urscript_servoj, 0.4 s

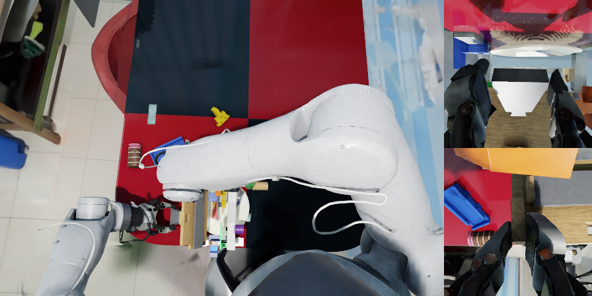R joints 51 -95 -54 -98 -120 -6 -44, 360 -17 200, 0 1 -100, -76 65 1, 13. L joints -5 -73 57 -59 -110 39 -61, 347 100 63, -50 -58 -65, 77 -63 -3, 54. Camera 253 -33 994, 17 -14 -97, -64 -77 0
servoj([0.8948, -1.6651, -0.9394, -1.7034, -2.0860, -0.1031, -0.7761]) # right
rq_move(227) # right
servoj([-0.0887, -1.2716, 0.9917, -1.0323, -1.9124, 0.6720, -1.0697]) # left
rq_move(140) # left

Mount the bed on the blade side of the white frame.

servoj([0.8949, -1.6501, -0.9528, -1.7439, -2.0940, -0.1098, -0.7457]) # right
rq_move(255) # right
rq_move(226) # left
